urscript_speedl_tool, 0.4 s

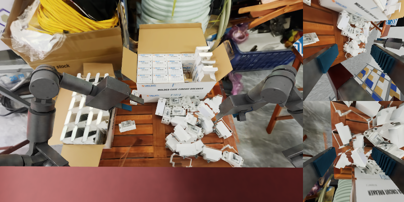R 342 607 246, -4 100 1, -98 -4 -17, 73. L -67 517 256, 70 71 6, 71 -70 7, 66. Base. Head 0 62. Camera 782, 0 88 47, 100 0 0

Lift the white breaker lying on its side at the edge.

speedl(in_tool([0.084, -0.082, 0.153, 0.08, 0.03, -0.73]), a=5) # right
rq_move(0) # right
speedl(in_tool([0.001, -0.003, 0.000, 0.01, 0.00, 0.00]), a=5) # left
rq_move(29) # left
set_base([0.000, 0.000, 0.000])
set_head([0.00, 0.00])
